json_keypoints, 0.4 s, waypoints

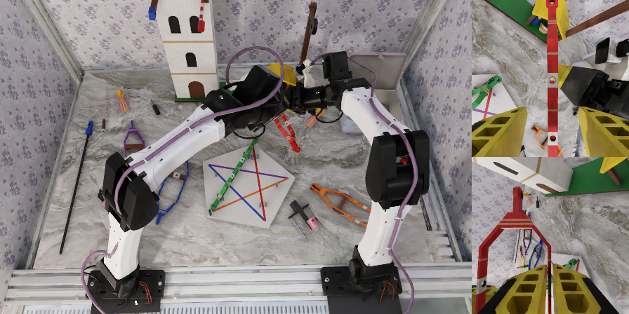R 448 -112 177, 25 81 -53, 22 -58 -78, 4. L 387 -82 230, 55 -42 -72, 26 -74 62, 53. Camera -152 2 953, 49 1 -87, -1 -100 -2
{"right": {"points": [417.7, -209.4, 240.6, 445.2, -105.2, 186.4, 450.5, -119.0, 167.8]}, "left": {"points": [321.1, -32.1, 316.5, 396.5, -109.0, 252.1, 377.9, -55.0, 207.0]}}

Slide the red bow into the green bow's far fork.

{"right": {"points": [417.7, -210.8, 239.7, 445.7, -108.0, 183.5, 450.1, -119.7, 167.9]}, "left": {"points": [326.3, -32.9, 313.5, 402.2, -109.5, 249.7, 384.3, -56.0, 204.9]}}
